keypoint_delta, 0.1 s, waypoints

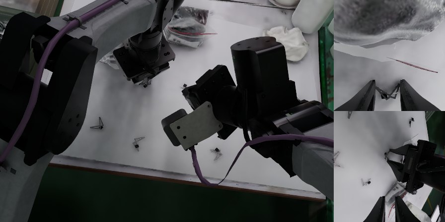R 66 585 293, -51 70 51, -50 -72 49, 10. L -19 698 391, -3 100 1, 87 2 50, 25. Camera 720, 4 91 41, 100 -4 0

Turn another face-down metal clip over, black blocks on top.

R500500500502503498498497502 L502501501499500499507501505
